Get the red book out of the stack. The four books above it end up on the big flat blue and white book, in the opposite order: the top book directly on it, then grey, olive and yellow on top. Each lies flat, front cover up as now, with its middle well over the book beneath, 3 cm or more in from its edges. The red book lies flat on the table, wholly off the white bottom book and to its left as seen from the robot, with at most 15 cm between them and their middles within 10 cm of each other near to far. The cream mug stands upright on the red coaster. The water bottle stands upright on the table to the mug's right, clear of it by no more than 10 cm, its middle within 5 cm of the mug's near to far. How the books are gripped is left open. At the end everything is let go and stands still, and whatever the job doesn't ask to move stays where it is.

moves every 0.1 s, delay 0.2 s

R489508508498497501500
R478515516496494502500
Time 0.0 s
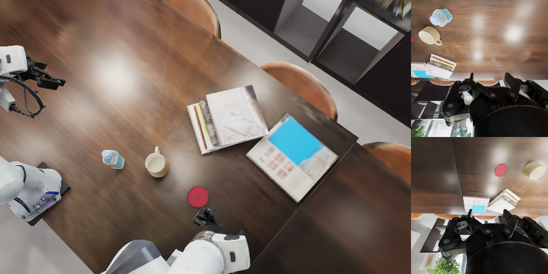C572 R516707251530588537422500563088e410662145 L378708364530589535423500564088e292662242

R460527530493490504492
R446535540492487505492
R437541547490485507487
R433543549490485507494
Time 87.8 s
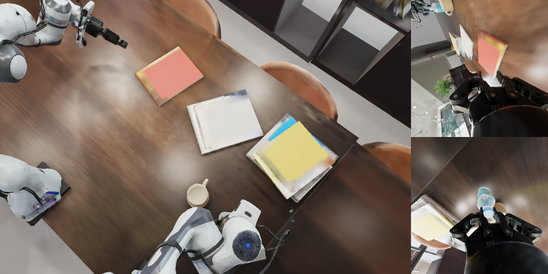C572 R520762254495598520402499480030e447637176 L412770438584546470469585543048e343675357

R499517499
R500519499
R501517498
R501513498
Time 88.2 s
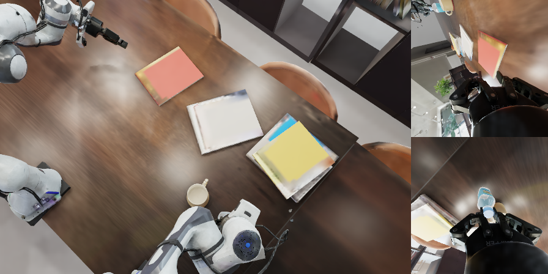C572 R519764255494598520402499480030e447636177 L412770438584546470469585543048e343675357

R501509498500500499532
R501507499501500499532
R501505499501500499532
R501505499501501499524
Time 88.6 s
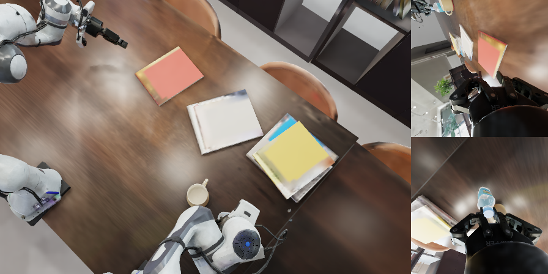C572 R519766254494598520402498480034e449636179 L412770438584546470469585543048e343675357

R500506498500501499511
R499506498
R499504499
R500502500
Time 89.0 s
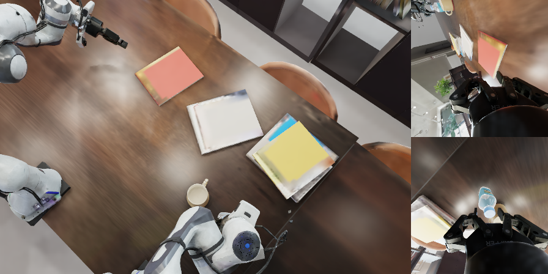C572 R519767254495598521402499480062e449636179 L412770438584546470469585543048e344675357

hold
hold
hold
hold
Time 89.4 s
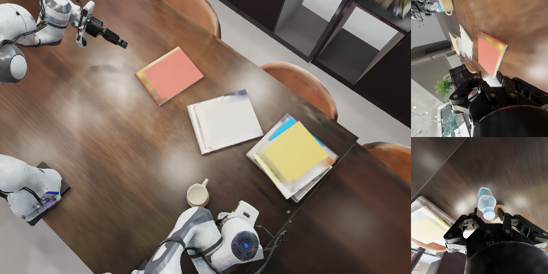C572 R519768254495598521402499480062e450636179 L412770438584546470469585543048e344675357

R501488500
R501477500
R500459500
R499443499
R498431497
R498426494
R498433491
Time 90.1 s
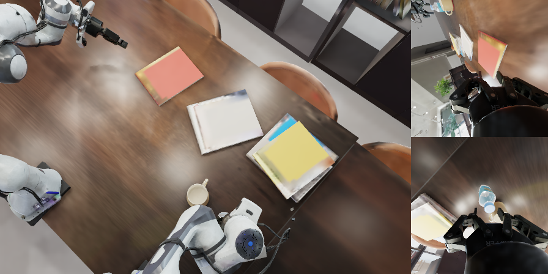C572 R520760256493598521402498479062e447637176 L412770438584546470469585543048e344675357

R498443489499501497500
R498462489498501498500
R499478489497501498500
R499489489496501498500
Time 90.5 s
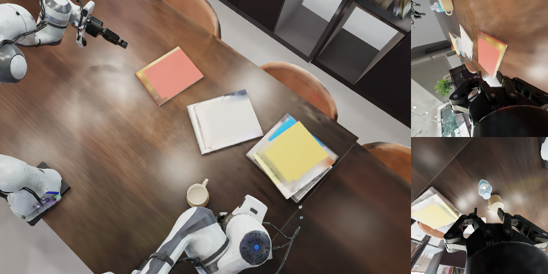C572 R520743257493597524402498479062e440639168 L412770438584546470469585543048e344675357

R500494489495501498500
R500495489496502498500
R500494489496502498500
R500494491497501498500
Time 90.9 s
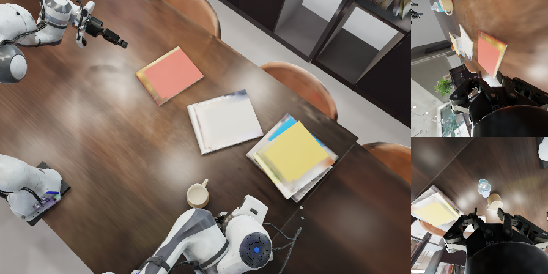C572 R519740257493597524402499478062e438640166 L412770438584546470469585543048e344675357

R500494494
R499495497
R499497499
hold
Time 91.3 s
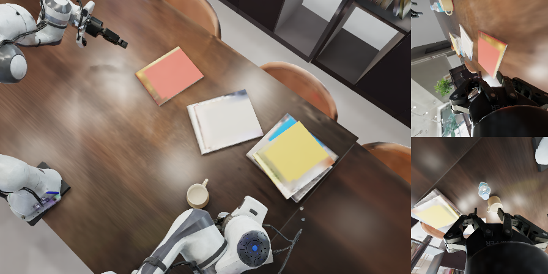C572 R520739254495598521402500480062e436640166 L412770438584546470469585543048e344675357

hold
R500502500
R500503500
R500503500
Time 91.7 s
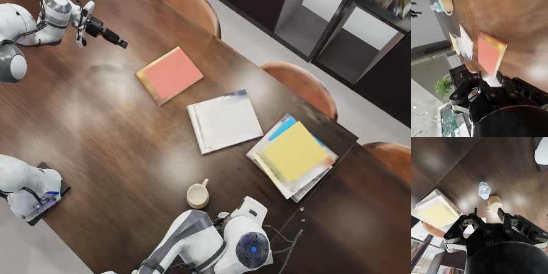C572 R519738254496598521402500480062e435641165 L412770438584546470469585543048e344675357

R500503500
R500503500
R500502500
R500502501
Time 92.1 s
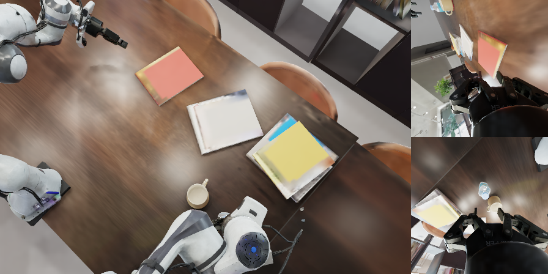C572 R519738254496598521402500480062e435641165 L412770438584546470469585543048e344675357

hold
hold
hold
hold
